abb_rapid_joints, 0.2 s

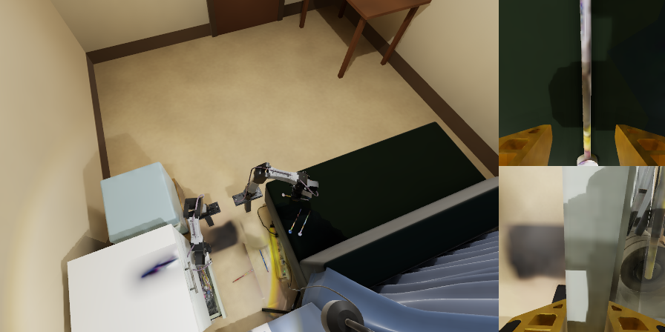R joints -18 100 51 -42 -1 -18, 257 -237 183, -1 3 -100, 1 -100 -3, 19. L joints 61 102 88 -77 0 5, 156 447 331, -1 1 -100, 83 -56 -1, 42. Camera 609 -64 1914, -43 17 -89, 36 93 0
T_ROB_R: MoveAbsJ [-17.8,100.4,50.8,-41.5,-0.7,-18.1], vmax, fine, tool0;
T_ROB_R: g_MoveTo 19.5;
T_ROB_L: MoveAbsJ [60.7,101.6,88.5,-76.9,-0.3,5.2], vmax, fine, tool0;
T_ROB_L: g_MoveTo 42.0;

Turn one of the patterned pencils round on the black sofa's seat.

T_ROB_R: MoveAbsJ [-19.4,101.1,51.8,-41.5,0.7,-19.4], vmax, fine, tool0;
T_ROB_R: g_MoveTo 0.0;
T_ROB_L: MoveAbsJ [60.9,100.5,84.1,-74.5,0.2,5.1], vmax, fine, tool0;
T_ROB_L: g_MoveTo 42.3;
